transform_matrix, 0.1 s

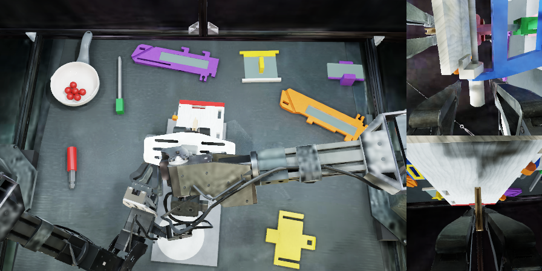R 85 7 182, 57 -3 -82, 6 100 0, 8. L 48 84 133, 95 -31 1, 1 1 -100, 36. Camera -173 -23 868, 35 2 -94, 2 -100 -1
right matrix: -0.817 0.059 0.574 0.085 0.049 0.998 -0.032 0.007 -0.575 0.002 -0.818 0.182; gripper: 0.008
left matrix: -0.312 0.007 0.950 0.048 -0.950 0.005 -0.312 0.084 -0.007 -1.000 0.005 0.133; gripper: 0.036

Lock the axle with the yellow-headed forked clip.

right gripper: 0.000
left matrix: -0.306 0.006 0.952 0.048 -0.952 0.008 -0.306 0.086 -0.009 -1.000 0.003 0.132
